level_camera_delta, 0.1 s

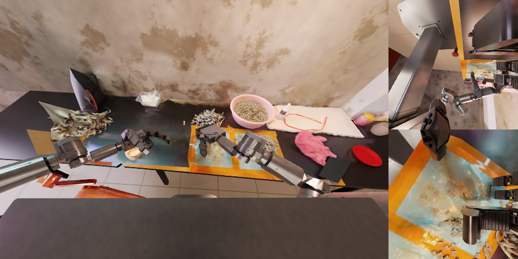R 63 660 396, -11 95 -28, -10 -29 -95, 124, tips -60 -28 152, -101 -167 146, -79 -191 142, -6 -90 64. L -189 563 322, 78 6 -62, 42 68 59, 128, tips -61 47 147, -94 191 127, -73 217 120, -11 105 33. Base. Camera 704, 0 79 61, 100 0 0

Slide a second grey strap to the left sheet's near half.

R500502499501500499501t500500500m500500500r500500500 L500500500500500500499t499500500i500500500m500501500r500500500 B500500500
